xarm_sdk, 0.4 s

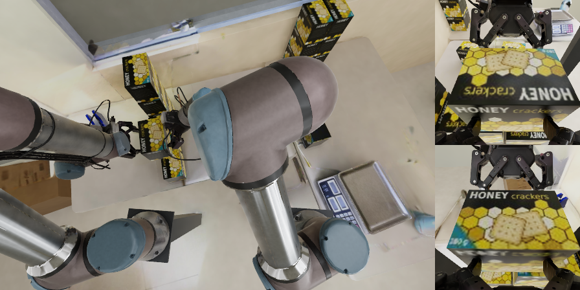R 380 247 346, -13 62 -77, 98 21 0, 88. L 358 351 348, 12 -62 -77, -98 -20 1, 88. Camera 83 1 1175, 29 4 -96, -1 -100 -4
right.set_servo_cartesian([380.1, 247.4, 346.4, -179.8, -39.4, 101.7])
right.set_gripper_position(850)
left.set_servo_cartesian([357.7, 351.0, 347.6, 179.6, -39.3, -78.3])
left.set_gripper_position(850)

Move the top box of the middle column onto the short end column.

right.set_servo_cartesian([345.3, 245.3, 349.6, -180.2, -39.9, 102.4])
left.set_servo_cartesian([324.8, 338.3, 348.8, 179.6, -39.8, -78.5])
